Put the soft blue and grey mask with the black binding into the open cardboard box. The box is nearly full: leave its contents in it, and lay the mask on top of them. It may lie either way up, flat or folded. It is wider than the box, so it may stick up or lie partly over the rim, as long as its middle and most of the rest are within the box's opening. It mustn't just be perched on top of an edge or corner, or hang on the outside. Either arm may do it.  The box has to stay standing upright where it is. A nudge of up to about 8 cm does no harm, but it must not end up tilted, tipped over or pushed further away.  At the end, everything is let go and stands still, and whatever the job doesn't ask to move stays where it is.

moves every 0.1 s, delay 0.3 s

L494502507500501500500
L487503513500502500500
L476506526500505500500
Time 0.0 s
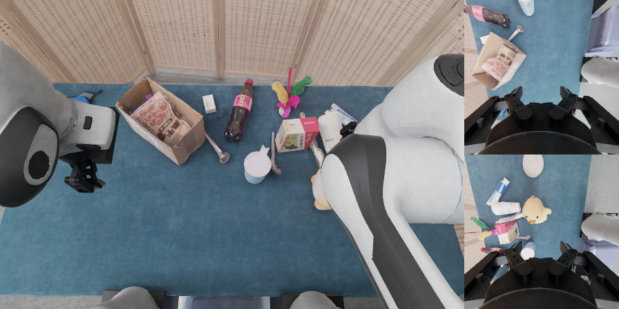C569 R562639296501600501499501400085e560557177 L435638300500600501499501400085e435556181

L470508533500507500500
L463510541499509500500
L459510545499511500500
L457510548500513500500
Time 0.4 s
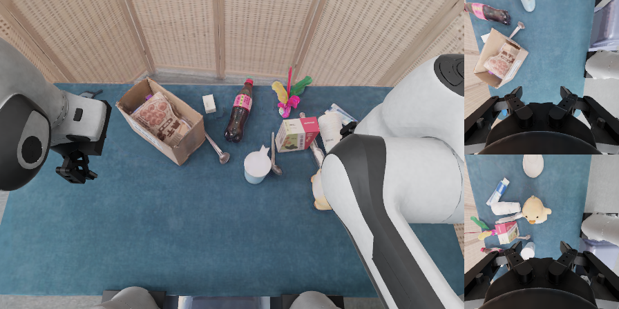C569 R562639296501600501499501400085e560557177 L427641308500600502492502400085e434553191

L458510547500515500500
L459510545500515500500
L459510547500515500500
L459510547499516500500
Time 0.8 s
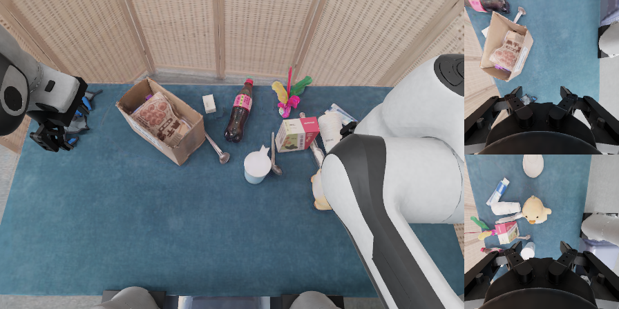C569 R562639296501600501499501400085e560557177 L409646327500600501473501404085e431549213

L459511547499516500500
L459511547499516499500
L458513546500515499500
L461521543500514499500
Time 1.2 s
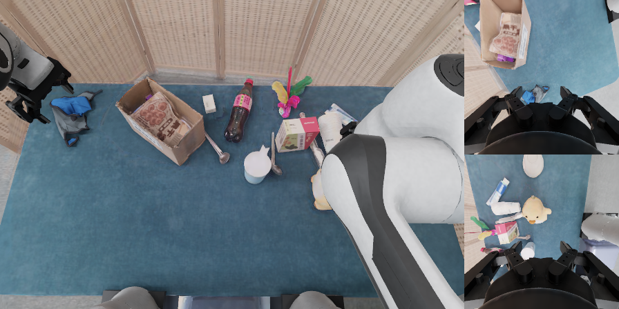C569 R562639296501600501499501400085e560557177 L394650344500600501454500411085e429551234

L464527541499514500500
L470539536499513500500
L473545532500511500500
L483549521500509499500
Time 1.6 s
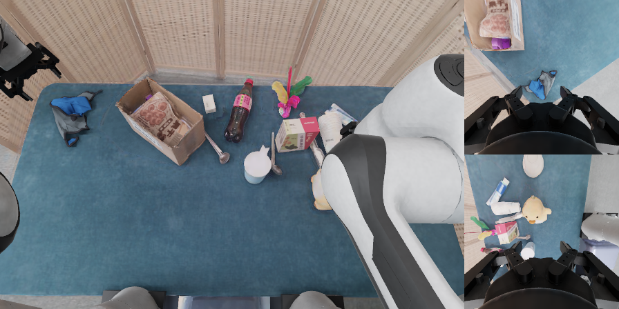C569 R562639296501600501499501400085e560557177 L375660363500600500433500426085e424562259

L489547515500507499500
L496537509501503500500
L497532506
L499521502
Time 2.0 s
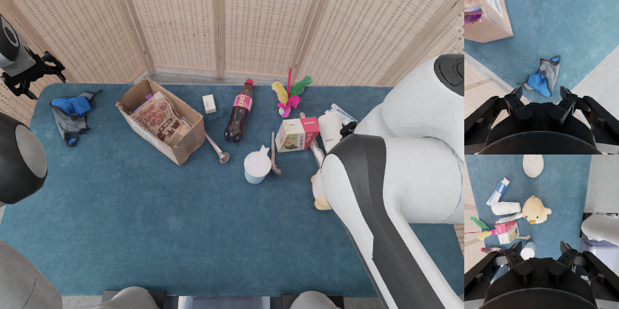C569 R562639296501600501499501400085e560557177 L367680372500600499423499436085e419574273

L500515501
L500505501
hold
hold
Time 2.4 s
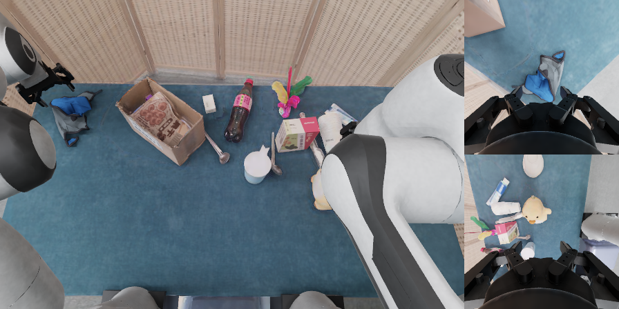C569 R562639296501600501499501400085e560557177 L366690374499600500423499436085e418579277

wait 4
L498509501500501499500
L495517502500502499500
L492532502500504500500
L493540503500506500500
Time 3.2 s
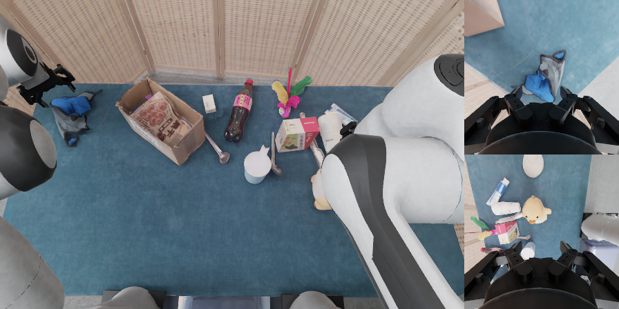C569 R562639296501600501499501400085e560557177 L366691374500600500423500437085e417580278

L497538503500504500500
L498532503
L499520502
L500516501
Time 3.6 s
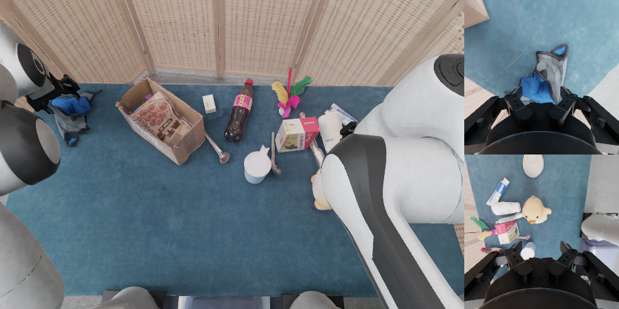C569 R562639296501600501499501400085e560557177 L363706374501600500419500441085e414586282

L499510501
L500507501
L500503501500500500460
L500501501500500500460
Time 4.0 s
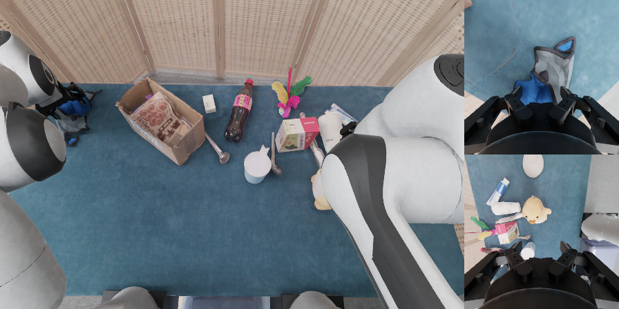C569 R562639296501600501499501400085e560557177 L363712374500600500419500441085e413591284

L499501500500500500460
L499501500500500500460
L500502500500500500460
L500501501500500500460
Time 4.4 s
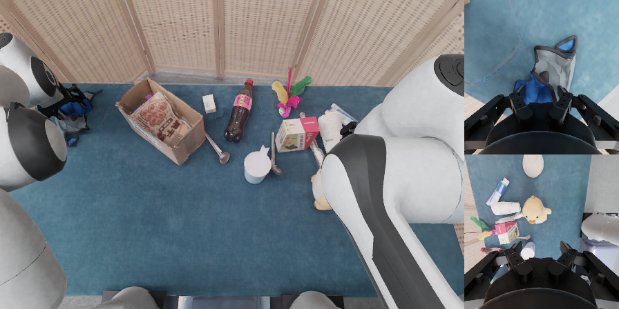C569 R562639296501600501499501400085e560557177 L364713374501600500419500441068e413591284

L500501501500500500460
L499500500500500500464
L500500499500500500473
L500500499500500500476
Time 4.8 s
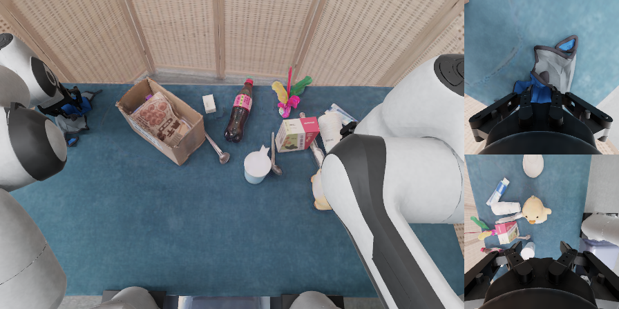C569 R562639296501600501499501400085e560557177 L363714375501600500419500442027e413592285

L500500500500500500476
L500500500500500500476
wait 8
L500491500
L500483500
L501467499
L501458498
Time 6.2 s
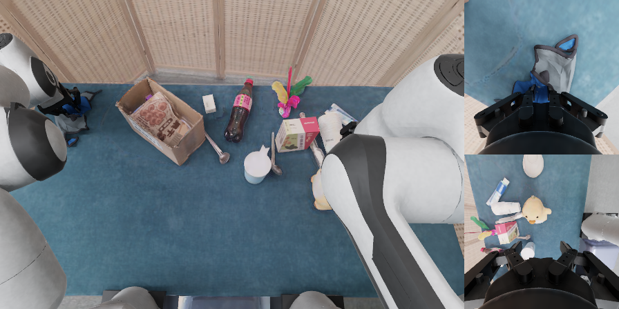C569 R562639296501600501499501400085e560557177 L363713375501600500419500441025e413590284

L503449497499498500490
L505445497499495500490
L511444496499493501490
L515445495499491501490
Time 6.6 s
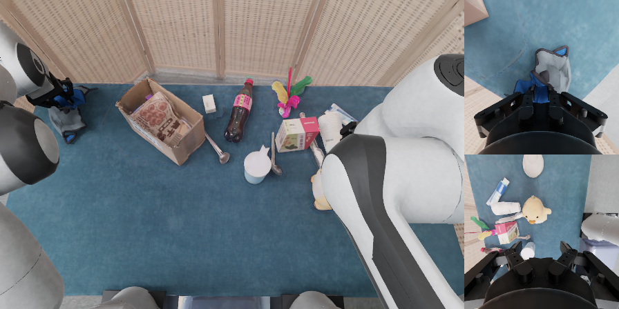C569 R562639296501600501499501400085e560557177 L364696375501600500420501441025e415583279

L522449493499489501490
L525451493499489500490
L534457491499488500490
L540462490499487501490
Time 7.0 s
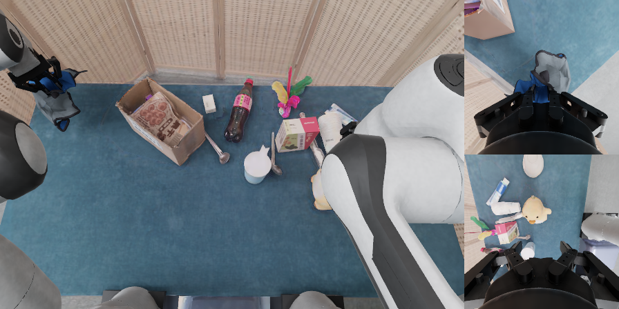C569 R562639296501600501499501400085e560557177 L369676374501600500427501432025e419573273

L548474489500487501490
L551481488500487501490
L553491487500487501490
L554496488500487501490
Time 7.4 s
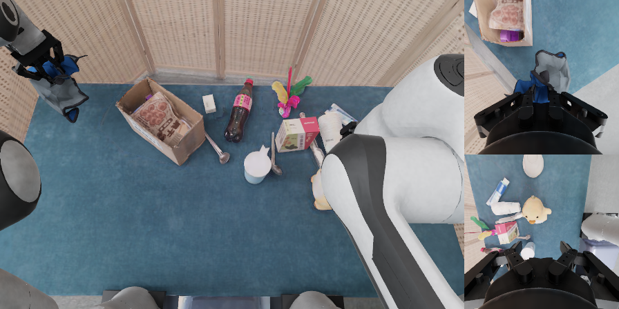C569 R562639296501600501499501400085e560557177 L387656371501600500442501418025e426563262

L555500489500488501490
L553501489500488501490
L554502489500489501490
L554503488500490501490
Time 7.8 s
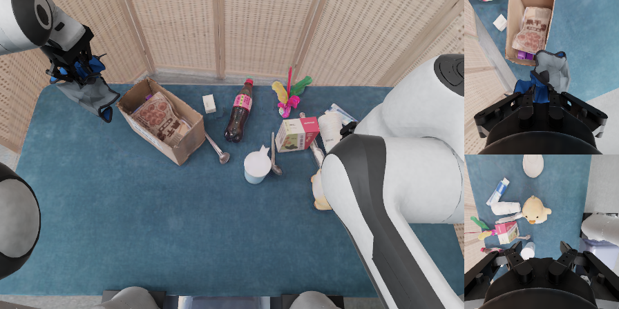C569 R562639296501600501499501400085e560557177 L411654366501600500459500409025e432557253

L549507489500492501490
L543508491500494501490
L532511493500496501490
L526512495
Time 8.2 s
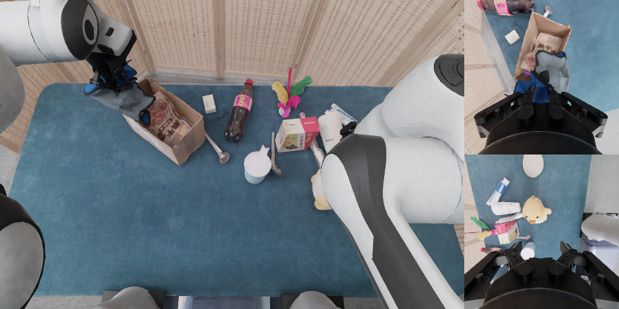C569 R562639296501600501499501400085e560557177 L434655361501600499473500404025e437555249

L515510497
L509508498
L502504500
hold
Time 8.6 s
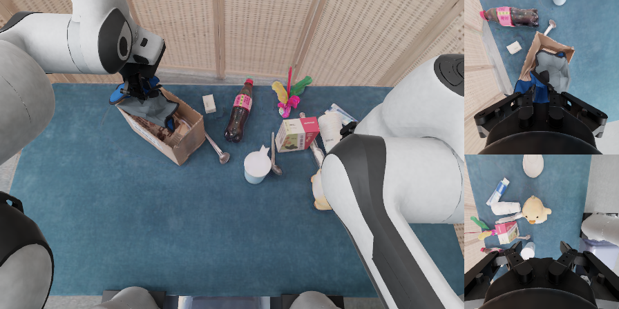C569 R562639296501600501499501400085e560557177 L446660359501600499476499403025e439554248

hold
hold
L499506501
L500513501
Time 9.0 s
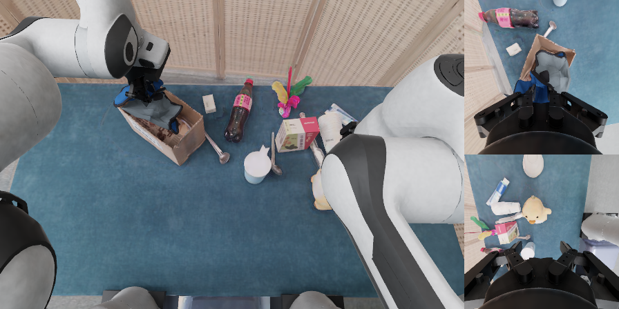C569 R562639296501600501499501400085e560557177 L447661359501600499476499403025e439555248

L500524501501499501490
L500529501
L500531500
L500530501
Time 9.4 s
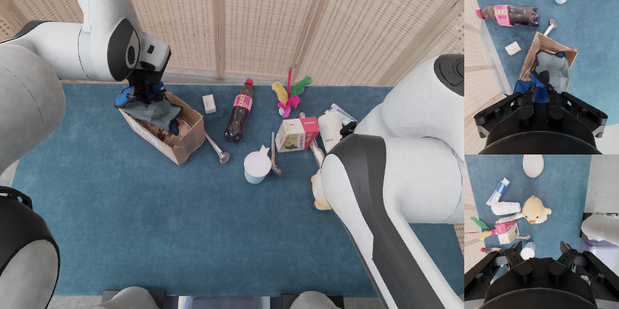C569 R562639296501600501499501400085e560557177 L446666359500600499477499403025e440556250

L500527501
L500524501
L500519500
L500515500
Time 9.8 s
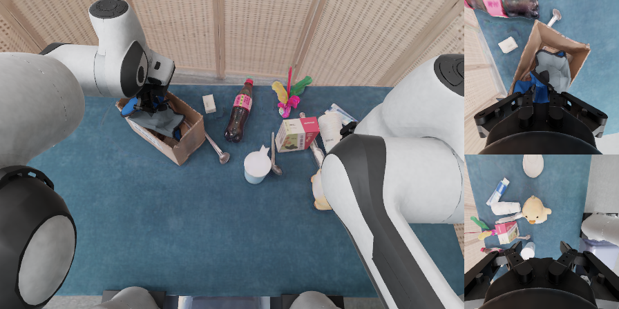C569 R562639296501600501499501400085e560557177 L446679359499600500477500403025e441558255

L500510500
L501506501
L501503500
hold
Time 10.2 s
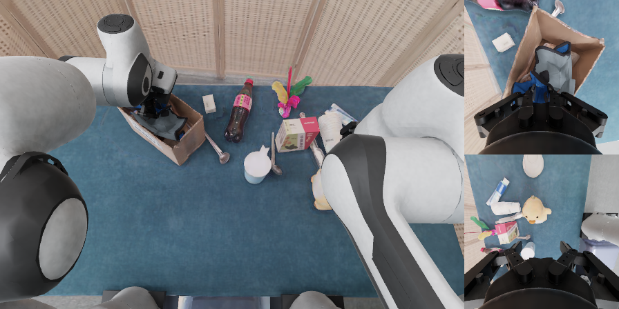C569 R562639296501600501499501400085e560557177 L446686359499600500477500403025e441560258

hold
hold
L500501500500500500523
L500501500500500500523
L500500500500500500523
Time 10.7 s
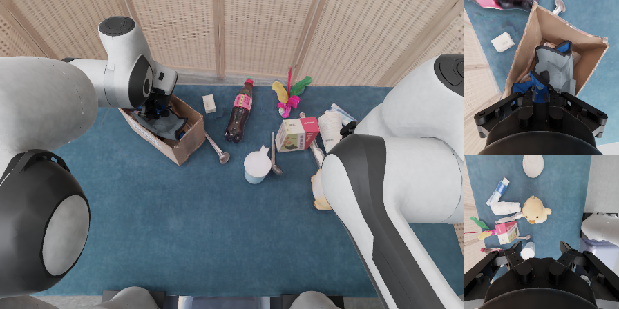C569 R562639296501600501499501400085e560557177 L446686359499600500477500403025e442560259

L500500500500500500515
L500500500500500500507
hold
hold
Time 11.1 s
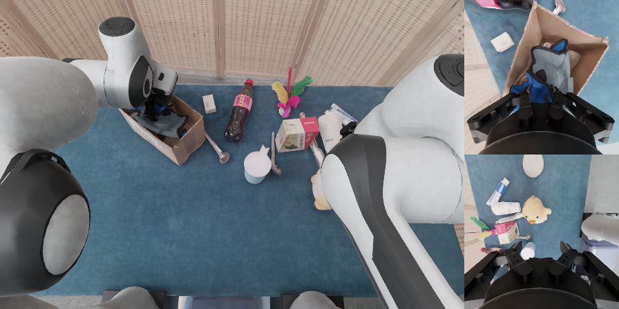C569 R562639296501600501499501400085e560557177 L446686359499600500477500403047e442561259

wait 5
L500493500
L500487500
L500474500
L499468499
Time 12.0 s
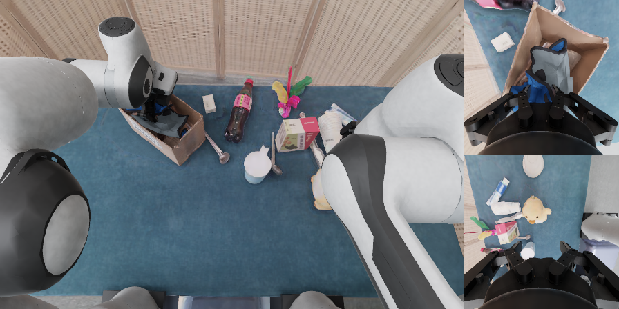C569 R562639296501600501499501400085e560557177 L446686359499600500477500403047e441560258

L499461498
L499458496
L498458489500500500538
L498460482500500500538
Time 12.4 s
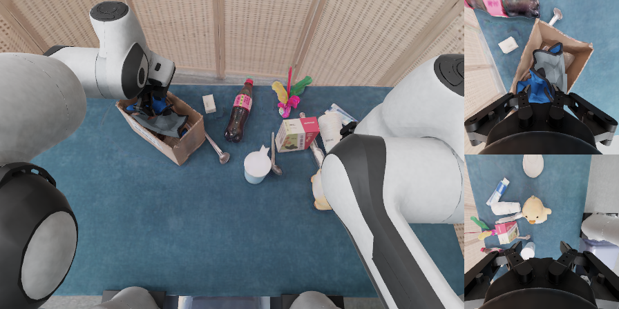C569 R562639296501600501499501400085e560557177 L446674359500600500477500403047e440557252

L498470477500500500535
L498477477500500501526
L499486483500499501518
L499490488500499500509
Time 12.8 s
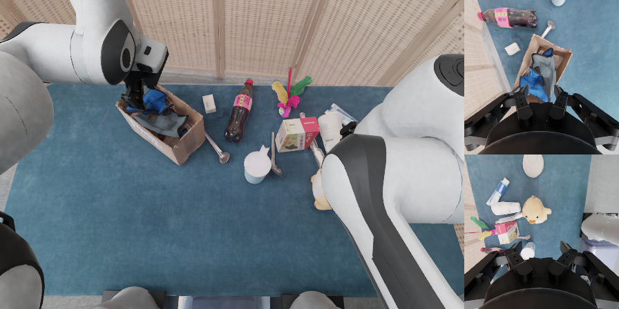C569 R562639296501600501499501400085e560557177 L446657353500600501476501403067e438552242

L499495494
L499499497
hold
hold
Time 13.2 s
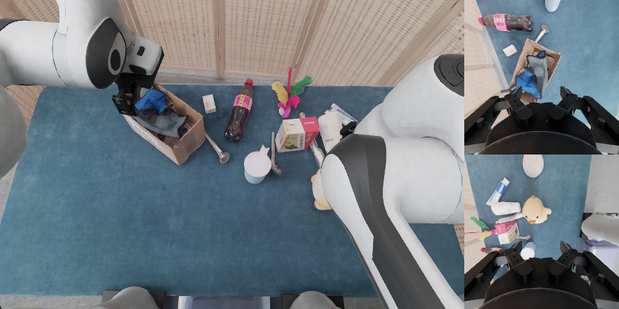C569 R562639296501600501499501400085e560557177 L445652348500600501477501403085e437550235

hold
hold
hold
hold
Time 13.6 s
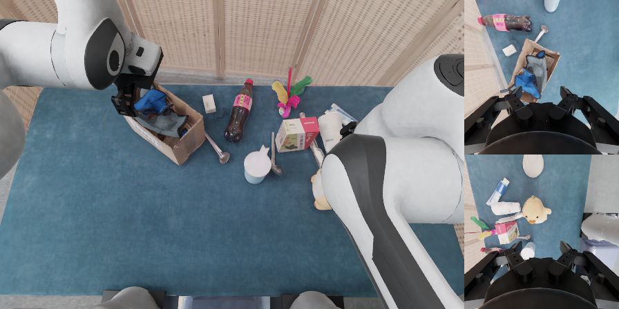C569 R562639296501600501499501400085e560557177 L445652348500600501477500403085e437550235

hold
hold
hold
hold
